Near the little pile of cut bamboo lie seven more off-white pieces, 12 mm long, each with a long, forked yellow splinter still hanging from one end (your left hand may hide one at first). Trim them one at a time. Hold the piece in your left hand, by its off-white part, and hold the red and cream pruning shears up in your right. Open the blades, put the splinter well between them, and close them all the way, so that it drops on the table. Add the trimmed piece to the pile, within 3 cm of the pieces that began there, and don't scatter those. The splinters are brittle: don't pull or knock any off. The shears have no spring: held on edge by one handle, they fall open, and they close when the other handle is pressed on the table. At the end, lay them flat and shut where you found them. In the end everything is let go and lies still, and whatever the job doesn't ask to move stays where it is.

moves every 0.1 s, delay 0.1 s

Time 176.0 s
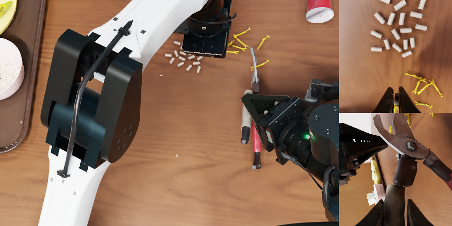C568 R511701331437535570517593469020 L498710365506600506509493599004

L515495502501496498500
L515494501501498498500
L512493501
L509493502
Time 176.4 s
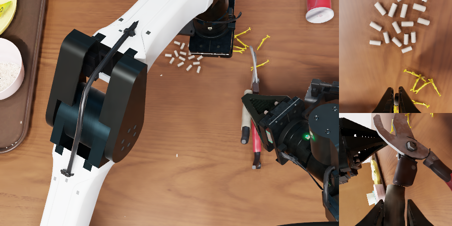C568 R511701331437535570517593469020 L500710365506600506506493600004

L507493503
L507493502
L507493502
L506494501
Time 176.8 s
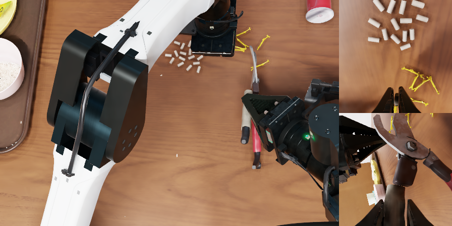C568 R511701331437535570517593469020 L501709365507600507505492600004

L504496500
L502499500
hold
hold
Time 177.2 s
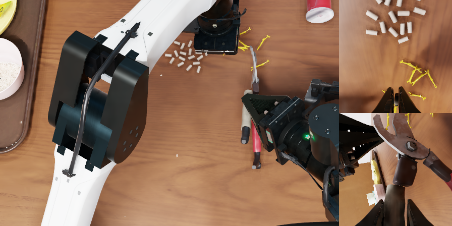C568 R511701331437535570517593469020 L502709365508599508505492600004

hold
L502500499499500499500
L505499497498500497500
L509499495497500494500
L511499494496501493500
L509499495497501494500
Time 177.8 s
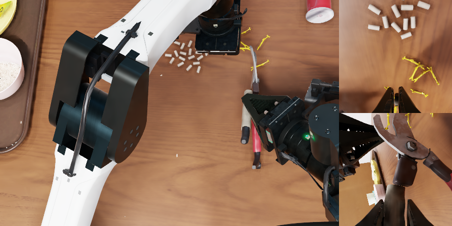C568 R511701331437535570517593469020 L504709364511599505505495600004

L508499496497501495500
L508499495497501495500
L509499495497501494500
L509499495497501494500
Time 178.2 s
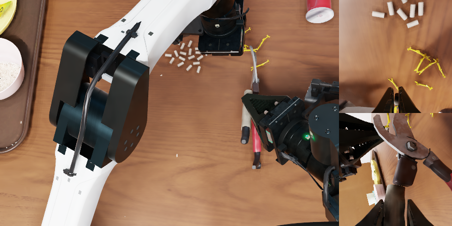C568 R511701331437535570517593469020 L506708363516599502505498600004

L509498495497501494500
L507499496498501495500
L504499498499500497500
L502500498
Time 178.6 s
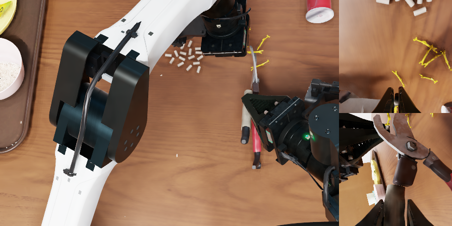C568 R511701331437535570517593469020 L508708361521598499506500600004

hold
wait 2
R501502500503498495490
R501503501507496491490
R503505501511494486490
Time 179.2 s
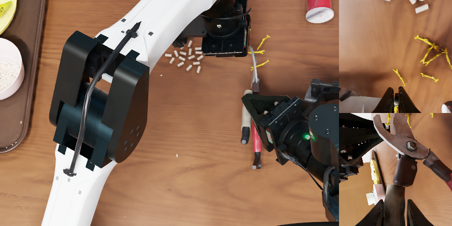C568 R511701331437536569520593470020 L509708361521598499505500600004

R504507502513493483490
R506509503514492481490
R507511503515492480490
R509511505516491478490
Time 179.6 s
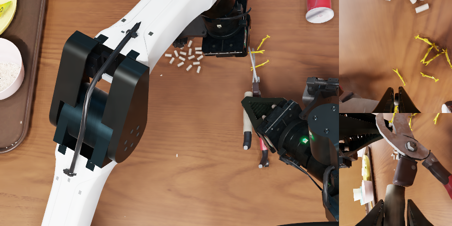C568 R512704331438538568537591483020 L509708361521598499505500600004

R510511506517491477490 L499501498
R510514505514492480490 L499501498
R510519503510494482490
R509522501506495485490 L500498500
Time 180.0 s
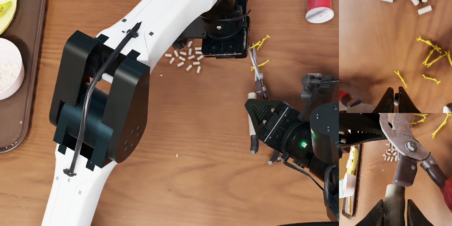C568 R515707331439541568555584498020 L509709361521598498505501600004

R508520500504495487490 L500498500
R507518500502496489490 L500498500
R506514500501498492490 L500497501
R506514500501498493490 L500497501
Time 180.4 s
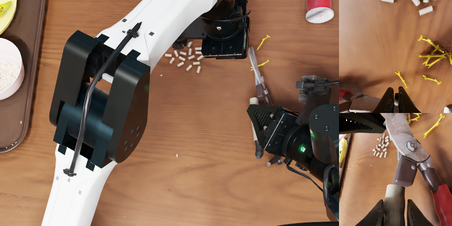C568 R516711331440544567563577505020 L508709361521598498505501600004

R506515500500498493490 L500497501
R506517499500498493490 L500497501
R506516499500498493490 L500497501
R505514500500498494490 L500497501
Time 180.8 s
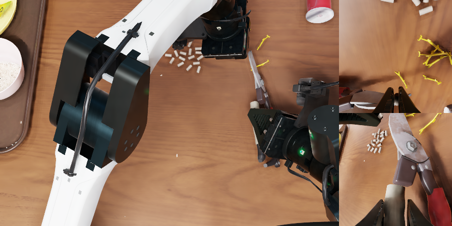C568 R517714330441547566567574507020 L508709361521598498505501600004

R505510501500499495490 L500497501
R505509501499500497490 L500497501
R505509501 L500497501
R505509501498501498490 L500497501
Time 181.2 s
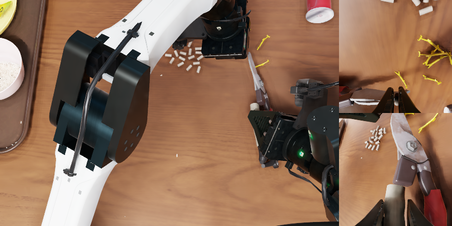C568 R517714330441548565569572510020 L508709361521598498505501600004

R505509501497501498490 L500497501
R504507500 L500497501
R503507500 L500498501
R503507499 L500497501
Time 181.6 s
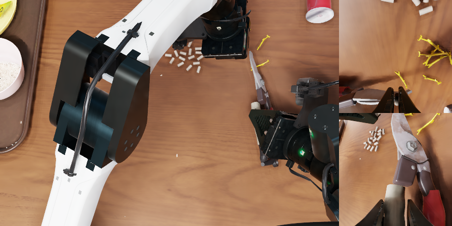C568 R517715331441548566569571510020 L509709361521598498505501600004

R503507498 L500498501
R502506497 L500498501
R502506497
R502506497
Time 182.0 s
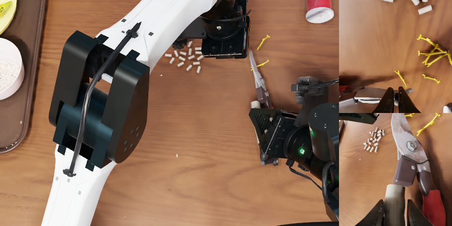C568 R517715331441548565569571510020 L509709361521598498505501600004

R502506496
R501507496499500492490 L493498501500503500500
R500509496500500485490 L486498502501505501500
R499509497501501479490 L479498506503513502500
R500510496503501475490 L470501510504519504500
R501511496504501474490 L464506513504523506500
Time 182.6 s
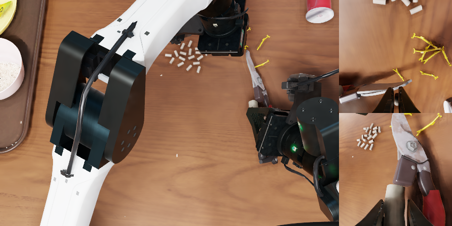C568 R517716332449557565580559511020 L506707362521598499515498599004

R503512495504501473490 L464509517505526507500
R508502495504494477490 L467511521505528507500
R513493494504488482490 L469515523505529508500
R523485488504482486490 L468524522503529509500
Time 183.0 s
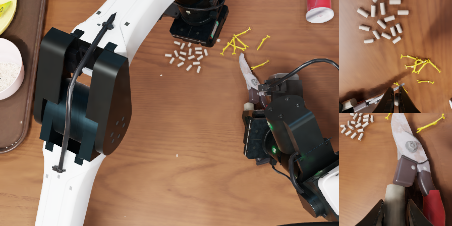C568 R518718331462568562591537516020 L498703369518598502539491592004

R529478487506479490490 L466530520501529510500
R530476484509476493490 L466531519500529510500
R525474483512473496490 L467529520500528510500
R510475489512476499490 L475526515500522508500
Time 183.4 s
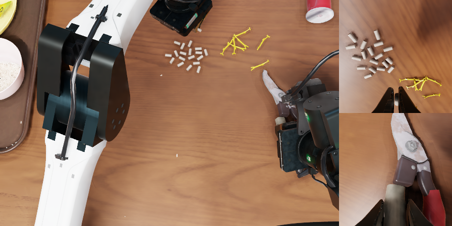C568 R534717324463576554592526528020 L490706375512599501562491578004

R510478487513475499490 L479531512500522508500
R514479485513473499490 L481536509499523508500
R511481488512478499490 L483535506498518508500
R510482488514475500490 L484535504497519508500
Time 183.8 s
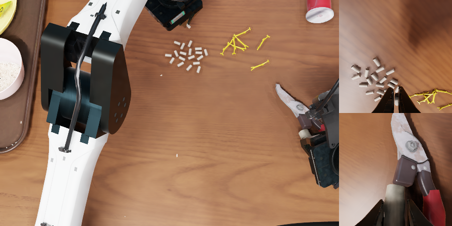C568 R543716319458577548588521544020 L487711378508600501577493563004

R514484486514473500490 L487533504498521508500
R511485489514477500490 L489529503499517507500
R503489494517473500490 L490529502498511506500
R500495496518471500490 L491530500497506505500
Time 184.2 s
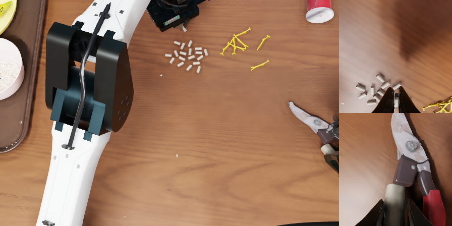C568 R550716314452577543579517559020 L487713379505600503587494549004

R498501496515473500490 L491531497496503505500
R493503499513476501490 L492532496496502505500
R490498504512483503490 L491532494494501505500
R491499504509489503490 L491530493494500505500
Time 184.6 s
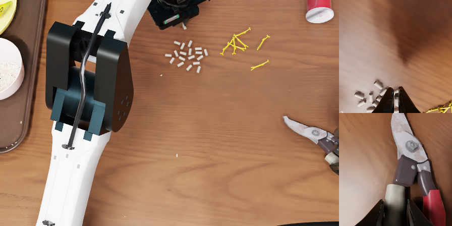C568 R552720313445575538566510575020 L487714380505600504588494547004

R493499503506494502490 L492528494495500504500
R494500501504497502490 L492527494495500504500
R495500499502498502490 L492527493494500504507
R495499498 L492526494495500504507
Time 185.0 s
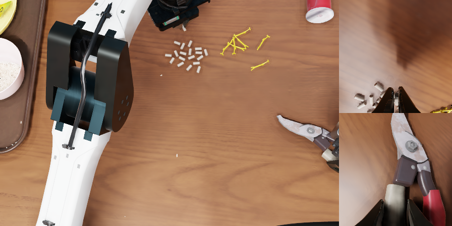C568 R551720315444573539563506578020 L486715380504600503588495547006

R495499497 L493523495495500504500
R495499497 L494515496497500503500
R495499497 L496506499
R495499497 L497504499
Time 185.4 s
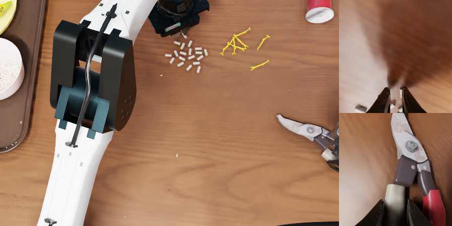C568 R551720315444573539562506578020 L485720379502600500588499547010

R496499497 L497497501501500501500
R496499497 L498489503502500500500
R497499497 L498479505505500499500
R498499498 L497468508507500499500
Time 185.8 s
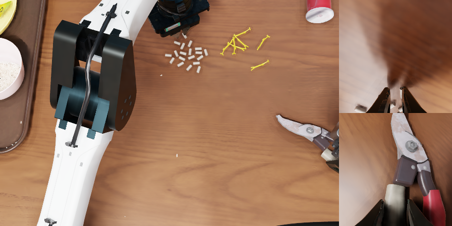C568 R551720315443572539562506578020 L485720379502600500588499547010

R498499499 L488458513509497498500
L480449517511495497500
L471446520512492496500
L465447519511491497500
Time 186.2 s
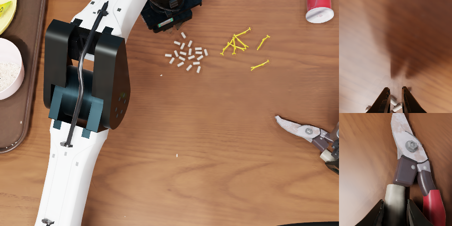C568 R551720315443572539562507578020 L479715382502600504586496551010

L469456516509492497500
L470464513508492497500
L473465512508493497500
L475464510508494497500
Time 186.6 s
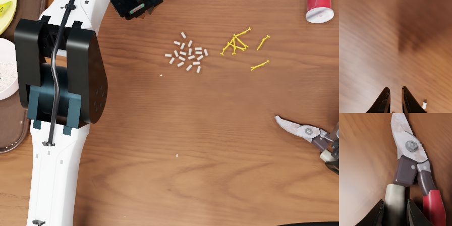C568 R550720314442572539562507578020 L467711386501600507581495559010

L478465509508494498500
L488468508507497498500
L492470507507497498500
L493471507507498498500
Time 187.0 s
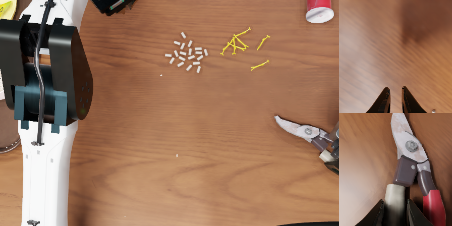C568 R550720314442572539562507578020 L460710388501600508578494563010

L491470507507497498500
L491470507507497498500
L492470507507497498500
L493470507507498498500
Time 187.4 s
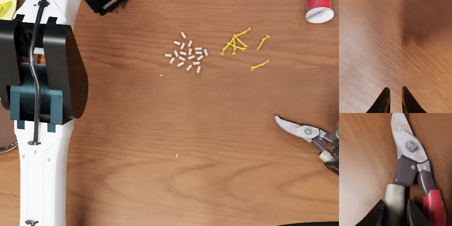C568 R550720314442572539562507578020 L456710388501600508576494565010

L494470507507498498500
L494470507507498498500
L497470507507499498500
L500470506507499498500
